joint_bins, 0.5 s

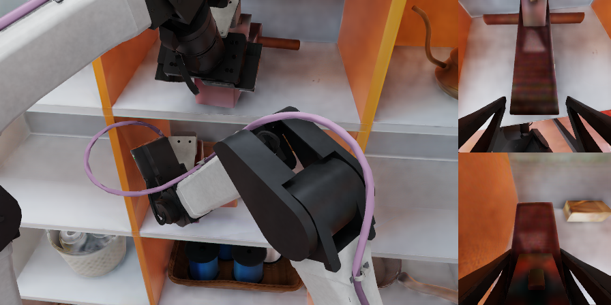R joints 45 122 72 14 35 23, 443 90 89, 87 6 -49, 7 -100 0, 62. L joints -34 100 115 -65 -17 -19, 390 15 342, 67 -10 -74, -16 -99 0, 89. Camera -132 -48 617, 78 7 -62, 8 -100 0

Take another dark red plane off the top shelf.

122 149 147 121 116 130 58 138 160 158 131 136 136 254
